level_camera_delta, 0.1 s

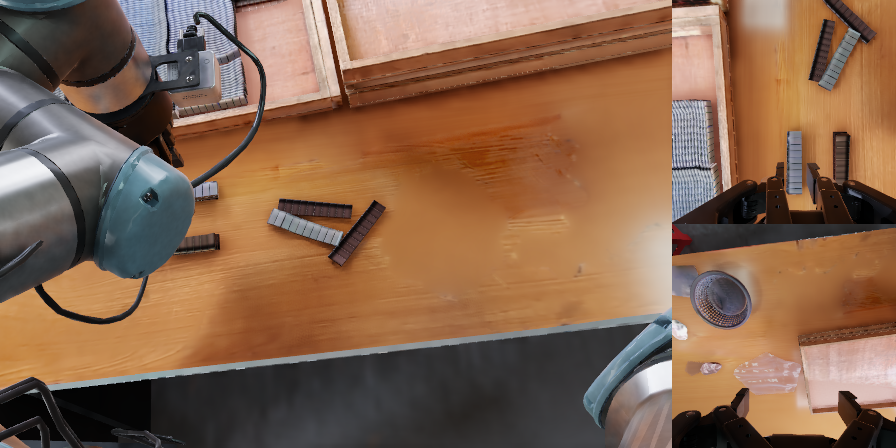R 379 301 353, 1 88 48, -100 0 2, 88. L -235 657 352, 0 100 -1, 10 0 -99, 26. Camera 713, -8 91 40, 100 9 0

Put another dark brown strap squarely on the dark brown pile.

R500500500500500500501 L574506498500511500499
